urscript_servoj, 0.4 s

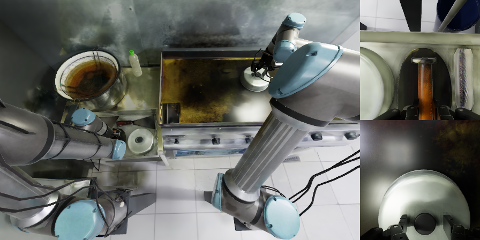R joints 66 -55 84 -119 -90 -24, 678 -466 222, 0 0 -100, 0 100 0, 58. L joints 80 -67 147 -169 -90 -15, 350 379 68, -1 0 -100, -9 100 0, 22. Camera 89 2 922, 40 -1 -91, -2 -100 0
servoj([1.1490, -0.9676, 1.4724, -2.0774, -1.5712, -0.4186]) # right
rq_move(86) # right
servoj([1.4050, -1.1709, 2.5626, -2.9578, -1.5748, -0.2598]) # left
rq_move(190) # left

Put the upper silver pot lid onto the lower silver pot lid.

servoj([1.1498, -0.9677, 1.4670, -2.0716, -1.5715, -0.4179]) # right
rq_move(254) # right
servoj([1.4062, -1.2070, 2.5611, -2.9201, -1.5748, -0.2586]) # left
rq_move(146) # left
